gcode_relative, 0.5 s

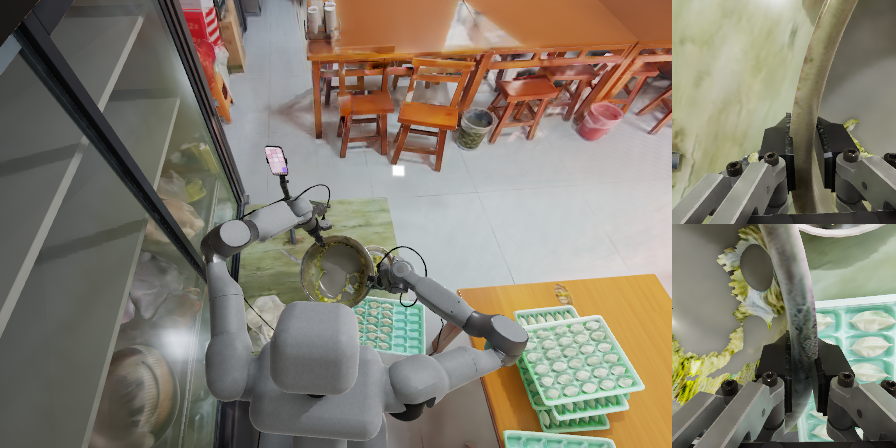R 439 -150 171, 17 31 -93, -17 -93 -34, 14. L 608 57 203, 5 -24 -97, -84 -53 9, 12. Camera -116 -40 1495, 54 3 -84, 7 -100 1

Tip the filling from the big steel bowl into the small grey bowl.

T1 G91 G1 X-34.6 Y39.5 Z-19.4 A4.0 B8.8 C-1.6 S0.0
T2 G91 G1 X-24.3 Y32.1 Z-30.6 A3.5 B8.4 C-1.8 S0.0
